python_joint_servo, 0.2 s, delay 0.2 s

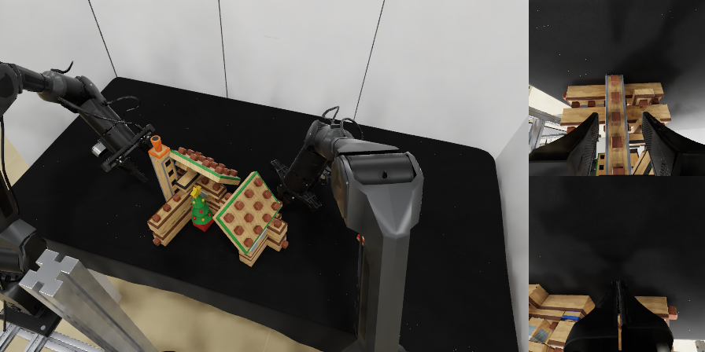R joints 25 125 -82 24 54 36, 340 -77 44, -15 31 -94, -46 -86 -22, 0. L joints 10 108 -60 -42 69 -40, 293 231 101, -13 -65 -75, 97 -23 4, 46. Camera -133 -193 736, 60 20 -77, 32 -95 0
right.servo_j([0.442, 2.183, -1.428, 0.414, 0.949, 0.621])
right.gripper.move(0.000)
left.servo_j([0.178, 1.891, -1.047, -0.729, 1.204, -0.691])
left.gripper.move(0.046)

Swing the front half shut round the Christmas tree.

left.servo_j([0.158, 1.949, -1.021, -0.774, 1.185, -0.656])
